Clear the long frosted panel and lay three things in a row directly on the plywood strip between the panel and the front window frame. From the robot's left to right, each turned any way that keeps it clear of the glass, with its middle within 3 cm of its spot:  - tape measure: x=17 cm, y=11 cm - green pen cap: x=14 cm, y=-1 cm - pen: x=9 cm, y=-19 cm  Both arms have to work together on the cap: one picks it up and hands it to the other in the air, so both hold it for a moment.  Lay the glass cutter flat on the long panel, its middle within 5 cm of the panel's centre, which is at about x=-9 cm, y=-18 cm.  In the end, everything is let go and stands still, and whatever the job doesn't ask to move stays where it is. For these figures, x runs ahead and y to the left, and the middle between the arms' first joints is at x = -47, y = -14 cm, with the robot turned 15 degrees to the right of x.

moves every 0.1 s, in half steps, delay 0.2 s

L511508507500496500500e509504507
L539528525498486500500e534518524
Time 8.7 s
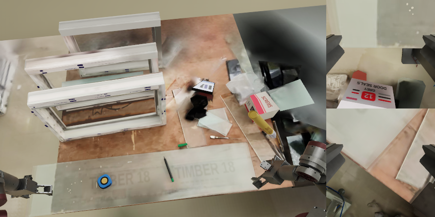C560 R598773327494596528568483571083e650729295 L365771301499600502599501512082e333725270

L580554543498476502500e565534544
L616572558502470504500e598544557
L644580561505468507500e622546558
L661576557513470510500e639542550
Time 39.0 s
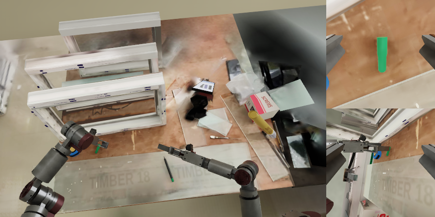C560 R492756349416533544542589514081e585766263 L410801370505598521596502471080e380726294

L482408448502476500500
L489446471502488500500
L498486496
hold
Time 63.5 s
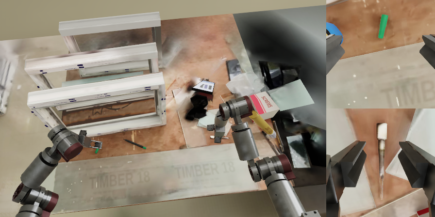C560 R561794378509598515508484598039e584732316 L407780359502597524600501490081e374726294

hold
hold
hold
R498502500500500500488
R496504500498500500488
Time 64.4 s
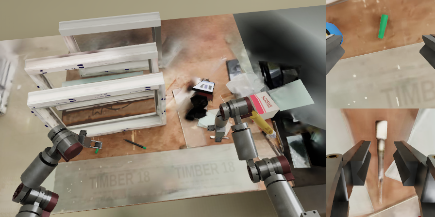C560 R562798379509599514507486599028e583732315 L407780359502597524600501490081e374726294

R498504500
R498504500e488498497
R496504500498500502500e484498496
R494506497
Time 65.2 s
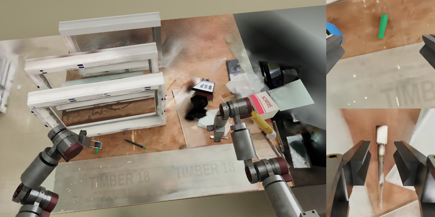C560 R561800379508599513507487599028e581732315 L407780359502597524600501490081e374726294

R500504500
R500506500
R500506500
R500506500
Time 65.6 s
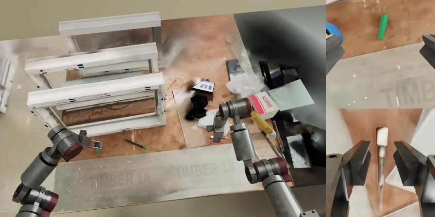C560 R560800379507599513507487599028e581732314 L407780359502597524600501490081e374726294

R500506500
R500506500e488498497
R500506500e487498494
R498506498
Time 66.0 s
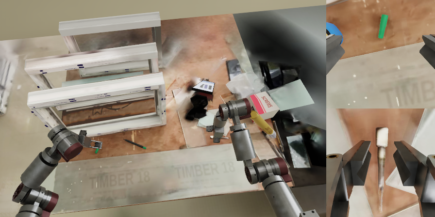C560 R560801380507599513507487599028e581733314 L407780359502597524600501490081e374726294

R498504500
R500506500
R500506500
R500506500
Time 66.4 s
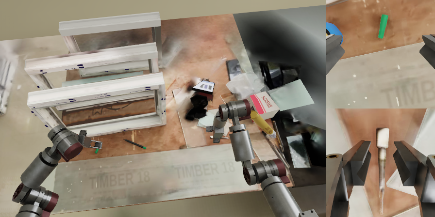C560 R560802380508599513507487599028e579733313 L407780359502597524600501490081e374726294

R500504500
R500504498
R500506500
R500504500
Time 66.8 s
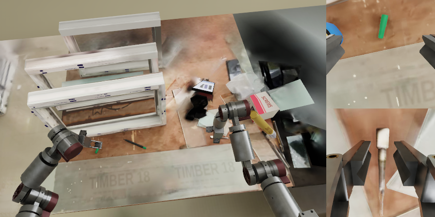C560 R560803380508599513507487599028e579733313 L407780359502597524600501490081e374726294

R500504500
R500504500e488498497
R498504500e488498497
R496504498
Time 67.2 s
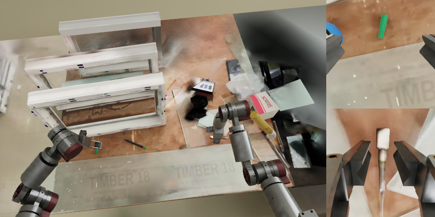C560 R561804380508599513507487599028e579734313 L407780359502597524600501490081e374726294

R500504498
R500504500
R500504500
R500500500
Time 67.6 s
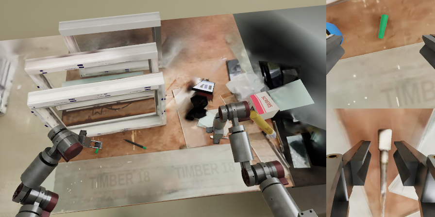C560 R560805379507599512507487599028e578734312 L407780359502597524600501490081e374726294

hold
R500500500
R500498498
hold
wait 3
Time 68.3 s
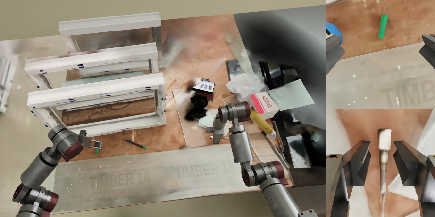C560 R560805379507599513507487599028e578734312 L407780359502597524600501490081e374726294

R500500500500500500472
R500502500500500500472
R500500496500500500485
R500498498500500500485
R500500500500500500485
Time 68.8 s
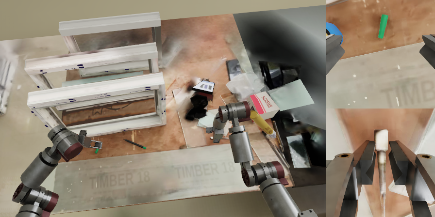C560 R560805379507599513507487599016e578734312 L407780359502597524600501490081e374726294

hold
R495498493500496502490
R491496489500494502490
R491500487500494500490
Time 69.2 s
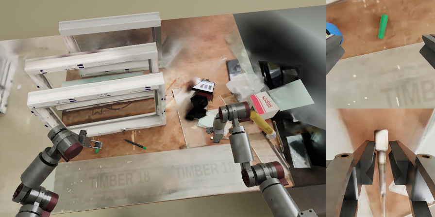C560 R560805379507599513507487599016e578735312 L407780359502597524600501490081e374726294

R491502487500494500490
R491502489500494500490
R495500491
R499492494
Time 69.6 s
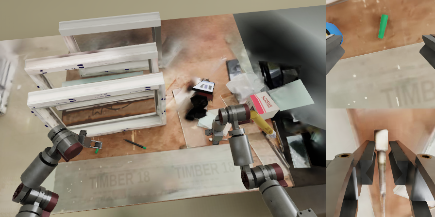C560 R558804376506599513503486599016e578737310 L407780359502597524600501490081e374726294

R500484496
R505464494
R507450489
R492448485500484502490
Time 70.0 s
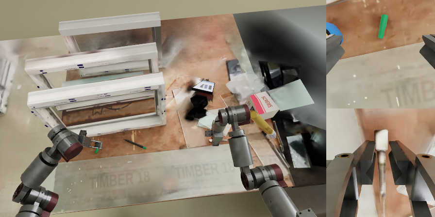C560 R558802374506599513502487599016e578737310 L407780359502597524600501490081e374726294

R476452481502466502490
R468452480502464502490e482498496
R466454478502464502490e478494498
R461452475502464502490
